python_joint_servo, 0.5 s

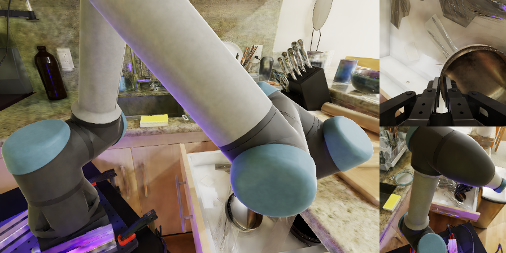R joints -246 -69 113 -104 -73 -54, 347 -285 129, 7 56 -83, -27 -79 -55, 6. Camera -7 -453 513, 62 63 -46, 71 -70 0
arm.servo_j([-4.301, -1.201, 1.976, -1.819, -1.283, -0.942])
arm.gripper.move(0.006)

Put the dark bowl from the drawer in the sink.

arm.servo_j([-4.275, -1.279, 2.029, -1.816, -1.274, -0.906])
arm.gripper.move(0.000)
